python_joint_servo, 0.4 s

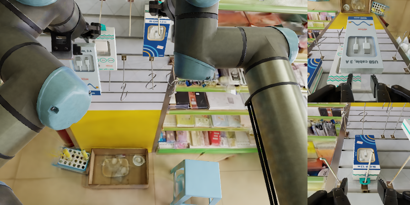R joints 92 -103 95 -127 -92 2, 548 -131 1672, 70 0 -72, 0 100 0, 56. L joints 45 -108 95 -103 -68 -39, 486 124 1631, 54 0 -84, 0 100 0, 34. Camera -4 -13 2081, 52 -11 -85, -6 -99 9
right.servo_j([1.603, -1.792, 1.653, -2.212, -1.601, 0.031])
right.gripper.move(0.056)
left.servo_j([0.790, -1.878, 1.661, -1.797, -1.188, -0.679])
left.gripper.move(0.034)

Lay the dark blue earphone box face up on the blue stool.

right.servo_j([1.658, -1.741, 1.629, -2.253, -1.640, 0.070])
left.servo_j([0.790, -1.878, 1.661, -1.799, -1.188, -0.679])
left.gripper.move(0.000)
